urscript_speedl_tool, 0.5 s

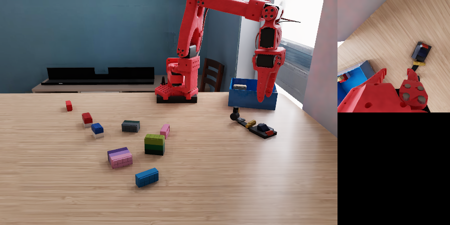R 198 179 531, 4 100 -3, -63 1 -78, 36. Camera 238, 0 38 92, 100 0 0

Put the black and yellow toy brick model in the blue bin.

speedl(in_tool([-0.010, 0.096, 0.042, -0.01, -0.14, 0.32]), a=5)
rq_move(172)
